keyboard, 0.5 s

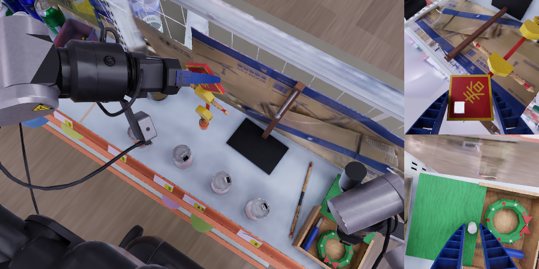R 373 785 2, 32 94 -13, -39 1 -92, 23. L 2 479 257, 84 49 22, -54 71 45, 65. Camera 843, 0 96 29, 100 0 0

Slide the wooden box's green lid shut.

R> x19 L> x41
